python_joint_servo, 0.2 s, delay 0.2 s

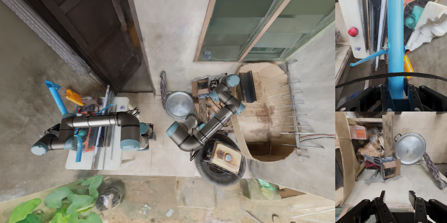R joints 44 -127 109 -94 -70 -42, 372 -358 445, 49 -2 -87, 0 100 -2, 58. L joints 186 -92 90 -102 -134 81, -3 821 450, 67 24 -70, -22 97 12, 37. Camera -204 33 1351, 32 2 -95, 3 -100 -1
right.servo_j([0.770, -2.222, 1.908, -1.649, -1.223, -0.730])
right.gripper.move(0.058)
left.servo_j([3.247, -1.602, 1.578, -1.779, -2.338, 1.407])
left.gripper.move(0.037)

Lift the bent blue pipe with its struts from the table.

left.servo_j([3.057, -1.857, 1.601, -1.635, -2.321, 1.324])
left.gripper.move(0.000)
